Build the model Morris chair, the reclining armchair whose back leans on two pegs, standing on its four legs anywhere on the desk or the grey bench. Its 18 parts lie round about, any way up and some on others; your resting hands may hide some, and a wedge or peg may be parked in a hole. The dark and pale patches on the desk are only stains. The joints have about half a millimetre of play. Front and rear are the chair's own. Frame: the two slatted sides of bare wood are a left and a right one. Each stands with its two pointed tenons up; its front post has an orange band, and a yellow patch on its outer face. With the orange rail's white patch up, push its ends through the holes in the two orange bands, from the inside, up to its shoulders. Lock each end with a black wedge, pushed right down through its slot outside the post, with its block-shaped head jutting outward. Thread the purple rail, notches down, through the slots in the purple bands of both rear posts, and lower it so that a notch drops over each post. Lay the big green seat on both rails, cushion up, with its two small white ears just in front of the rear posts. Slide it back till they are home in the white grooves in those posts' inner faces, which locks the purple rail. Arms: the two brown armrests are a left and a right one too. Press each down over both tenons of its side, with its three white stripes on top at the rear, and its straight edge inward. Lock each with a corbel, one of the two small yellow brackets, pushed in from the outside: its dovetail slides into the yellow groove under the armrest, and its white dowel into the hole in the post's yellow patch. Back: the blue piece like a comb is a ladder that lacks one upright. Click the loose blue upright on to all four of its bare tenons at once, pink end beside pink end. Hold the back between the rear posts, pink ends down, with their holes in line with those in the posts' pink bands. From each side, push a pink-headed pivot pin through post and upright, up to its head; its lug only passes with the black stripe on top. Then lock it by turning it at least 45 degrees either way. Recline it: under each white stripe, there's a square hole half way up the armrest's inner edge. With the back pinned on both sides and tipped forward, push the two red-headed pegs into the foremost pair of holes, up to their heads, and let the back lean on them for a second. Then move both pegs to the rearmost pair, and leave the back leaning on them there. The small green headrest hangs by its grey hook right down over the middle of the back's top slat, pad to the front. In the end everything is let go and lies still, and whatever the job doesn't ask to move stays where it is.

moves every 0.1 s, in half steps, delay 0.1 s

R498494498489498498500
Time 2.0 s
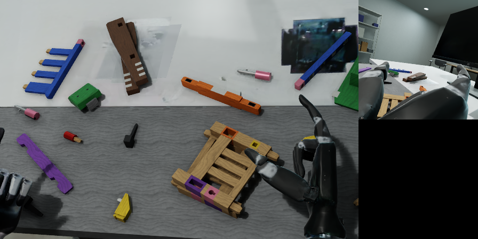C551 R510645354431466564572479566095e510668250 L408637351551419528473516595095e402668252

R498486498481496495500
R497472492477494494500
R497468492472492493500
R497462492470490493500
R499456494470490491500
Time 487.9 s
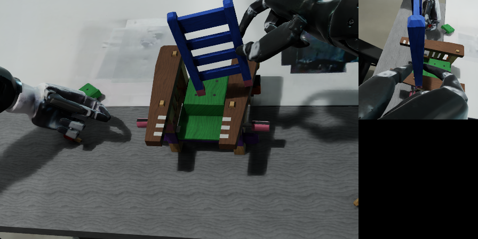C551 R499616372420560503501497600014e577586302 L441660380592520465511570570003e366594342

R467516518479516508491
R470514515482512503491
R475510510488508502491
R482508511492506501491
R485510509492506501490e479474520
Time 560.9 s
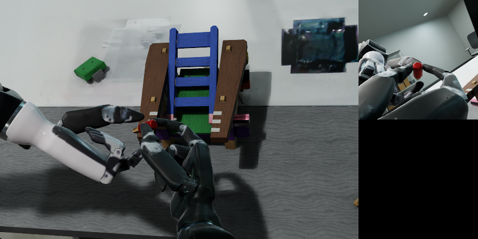C551 R469627348435458564543548576013e520666267 L466629348582517554525575439026e366579341

L431498500487486498524
L425506523481478497524
L442512526484480499512
L446514528482478499500
L444512530475474498500
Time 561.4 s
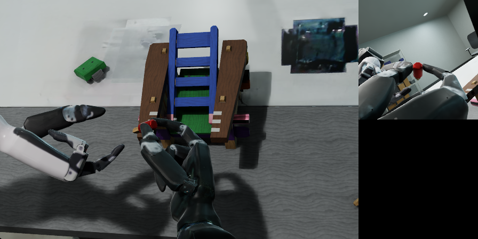C551 R469627348435458564543548576013e520666267 L453628350576521561534567434046e355578334

L451514535473470498500
L463516533475470498500
R493512507497496509491 L480514528475472496500
R488524514493492515491 L492512526475474496500
R490538524490492522491 L496514525475474496500
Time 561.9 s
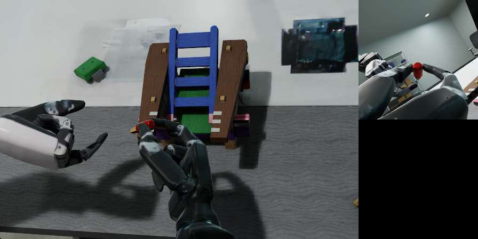C551 R468628349435456562539551577013e520666267 L445630357561534571553550431046e350579330

R495542529488494526491 L498514525475472496500
R503548532489496528491 L498514523473474498500
R509546531491498530491 L500512522473474498500
R517544528490502526491 L500510524475474496500
R520540523492504524491 L502510524477474496500
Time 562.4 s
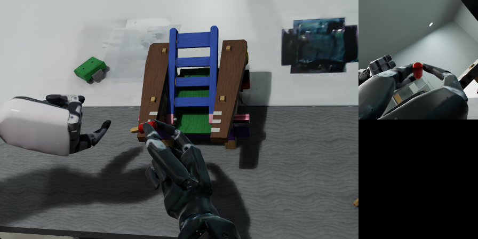C551 R467637356443446562521564574013e519667265 L444633364545550575571532437046e352580331

R522532521494506521491 L500512524475474498500
R524532520493508519491 L500512522475474498500
R526532520495508519491 L500510524475474496500
R530534521495508519491 L502510522475476496500
R526534532496508515491 L506510523477476496500
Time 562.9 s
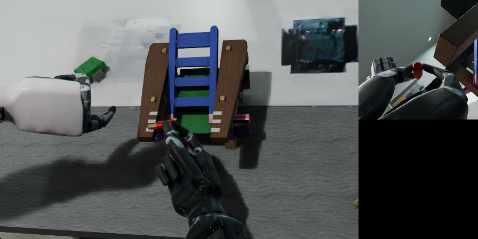C551 R472645361456440567511570571013e517667264 L444636370529565570586516451046e354581334

R517530542498508511491 L512508522477474496500
R505524544499504506491e471498521 L528508520475474496500
R499512541e472498525 L541508515475476496500
R496504525 L559506512477478496500
R495498509 L566502509479480495500
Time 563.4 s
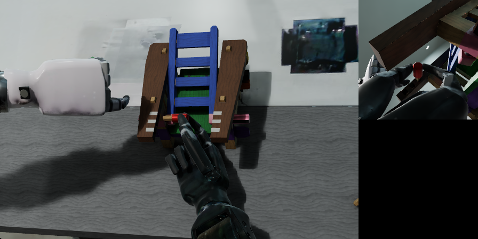C551 R476652370463438570510572569013e513667266 L449640375515580559596504471046e360583338

R496496501 L551498503487488496500
L539506505493494497500
L532514511491492497500
L528518511491492497500
L523514506494494499500
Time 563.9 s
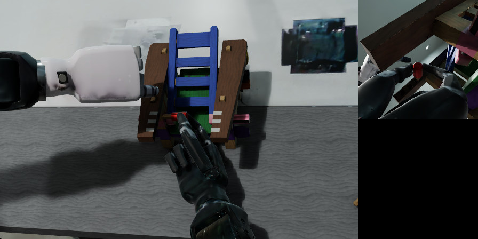C551 R475652370463438570510572569013e512667267 L459641378511585552598499482046e370586344

L513518504
L507516505
L503516506
L501516506
L501516506
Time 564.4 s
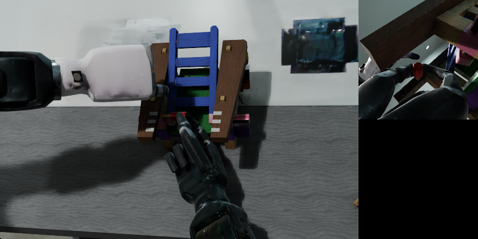C551 R475652370463438569509572569013e512667267 L461644379509586550599498485046e373588346

L501518504
L500514502
L502508500
hold
hold
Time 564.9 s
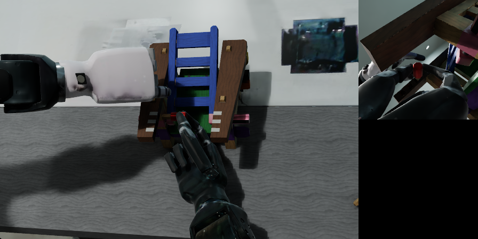C551 R475652370463438569509572569013e512667267 L462646380509586550599498485046e374590346

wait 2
R500498500498500502491
R498498498496500503491
R497496496495502505491
R499500496495502505491
L499508504
R502506498 L499514508
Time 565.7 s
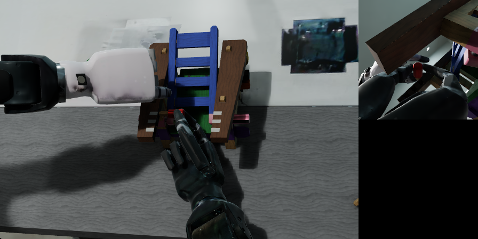C551 R474650370465438570508572568013e511667267 L462647380510586550599498484047e374590347

R502506500 L499514506
R502506500 L501514504498502502500
L503512506
L501510506
L501512504
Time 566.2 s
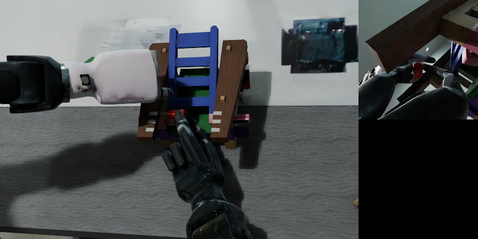C551 R475651370465438571508573568013e511667267 L462649382510586550599498484047e375592347

L501514504
L500510502500500500460
L500504500500500500460
L500500500500500500471
L500500498498500500471
